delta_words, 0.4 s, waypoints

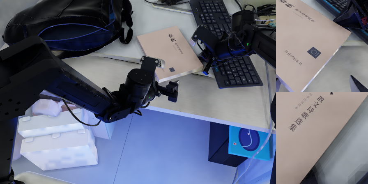R 216 565 535, -46 76 45, 52 -18 84, 0. L 85 555 428, 60 37 71, 80 -30 -52, 88. Camera 935, 0 83 56, 100 0 0

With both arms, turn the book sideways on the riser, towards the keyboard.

R left 26 down 4 away 44 tipnear 1 ccw 4 tipleft 2 L right 25 up 2 near 11 cw 3 tipright 1
